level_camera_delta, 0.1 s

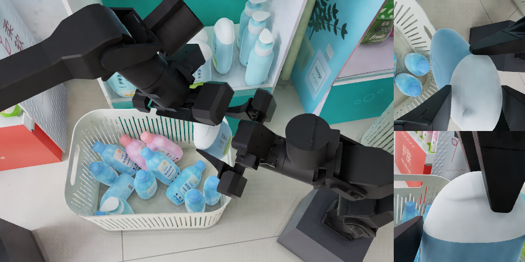R 26 521 267, -84 27 46, 39 -29 87, 74. L 10 499 282, 54 84 -6, 74 -51 -44, 32. Camera 887, 0 89 46, 100 0 0

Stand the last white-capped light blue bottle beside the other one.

R499499499501500500484 L500500500500500500519
